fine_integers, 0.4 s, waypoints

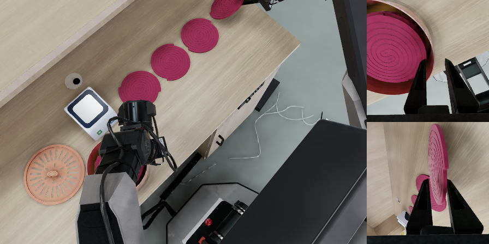R 472 -544 70, 67 23 -70, -66 -24 -71, 20. L 355 -2 73, 12 -7 -99, -55 -84 0, 23. Camera 171 62 856, 21 -24 -95, -75 -66 0
47181,-54397,6989,-19927,13948,-5971,2036,35455,-203,7266,29690,-8855,2046,2295

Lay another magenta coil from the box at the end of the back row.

45595,-54892,3432,-19905,14009,-5805,2568,35218,-533,6869,29615,-8839,2095,2372
